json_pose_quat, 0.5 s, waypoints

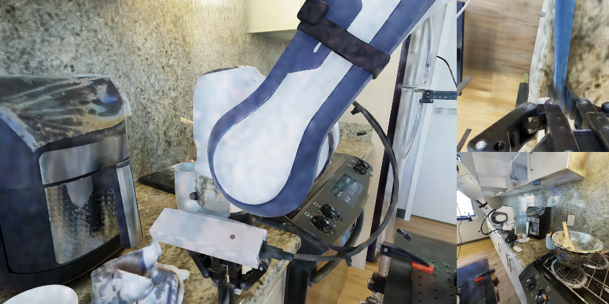R 408 236 21, 0 -4 -100, 99 17 -1, 15. Camera 209 551 355, 52 -81 -25, -84 -55 2
{"arm": {"position": [0.408, 0.236, 0.021], "rotation": [0.013, 0.644, 0.765, -0.016], "gripper": 0.015}}

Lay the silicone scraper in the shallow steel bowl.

{"arm": {"position": [0.444, 0.120, 0.187], "rotation": [-0.006, 0.708, 0.706, 0.030], "gripper": 0.000}}
